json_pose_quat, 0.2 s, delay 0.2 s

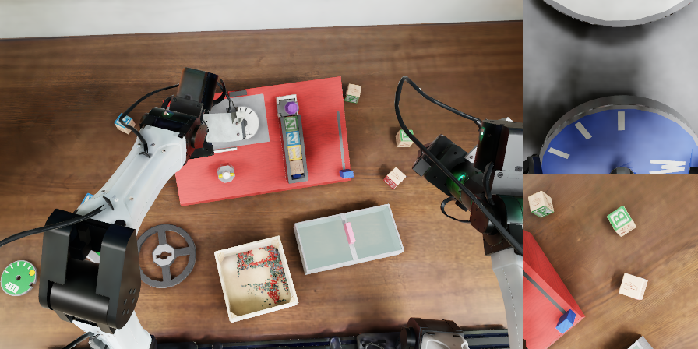R 289 -286 230, 60 -7 -80, -50 -82 -30, 87. L 436 149 107, 49 8 -87, -86 -11 -49, 68. Camera 34 36 895, 36 -2 -93, -4 -100 1
{"right": {"position": [0.289, -0.286, 0.230], "rotation": [0.062, -0.901, 0.298, -0.311], "gripper": 0.087}, "left": {"position": [0.436, 0.149, 0.107], "rotation": [0.195, -0.726, 0.639, -0.163], "gripper": 0.068}}

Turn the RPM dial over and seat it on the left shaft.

{"right": {"position": [0.289, -0.286, 0.231], "rotation": [0.062, -0.900, 0.298, -0.311], "gripper": 0.088}, "left": {"position": [0.438, 0.149, 0.105], "rotation": [0.195, -0.723, 0.642, -0.164], "gripper": 0.084}}
